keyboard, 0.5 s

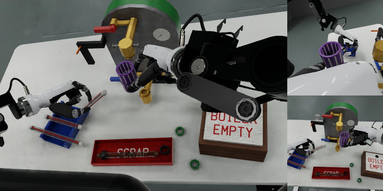R -129 456 355, -92 40 -2, 7 21 98, 37, tips -42 122 189, -44 177 205, -49 122 152, -69 128 142, -89 134 133. L -291 615 413, 86 50 -15, 21 -8 97, 14, tips 37 103 197, 40 153 209, 44 111 154, 66 116 149, 87 119 142. Camera 714, -18 81 56, 98 22 0

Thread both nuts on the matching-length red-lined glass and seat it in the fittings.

R> x15 L> d61 r10 s27 k5 q3 l20 x14
